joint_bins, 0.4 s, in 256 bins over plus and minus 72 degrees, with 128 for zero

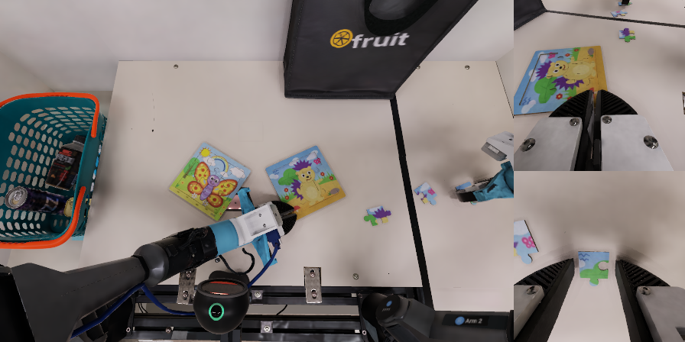R joints -47 111 -77 4 61 -68, 264 -536 17, 3 4 -100, 38 -93 -3, 52. L joints -58 107 -32 18 -40 -7, 202 -95 24, 31 -81 -50, -93 -36 0, 4. Camera 143 -26 585, 28 1 -96, 1 -100 -1

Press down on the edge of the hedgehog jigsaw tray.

128 128 128 128 128 128 141 128 130 129 128 136 128 9
